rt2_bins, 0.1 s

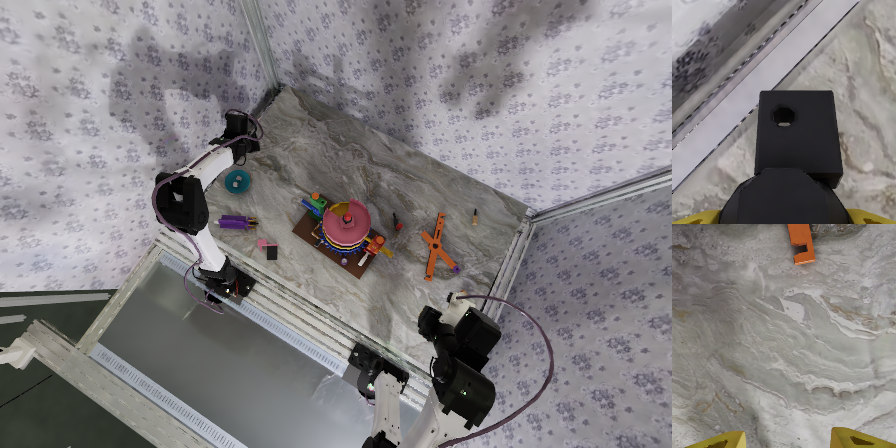R 224 -306 252, 38 2 -93, 4 -100 0, 27. L 454 512 57, 43 41 -80, 69 -73 0, 38. Camera 168 -44 942, 20 11 -97, 50 -87 0

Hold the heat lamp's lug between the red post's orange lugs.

0 128 128 128 128 128 128 180 128 128 128 128 128 128 255
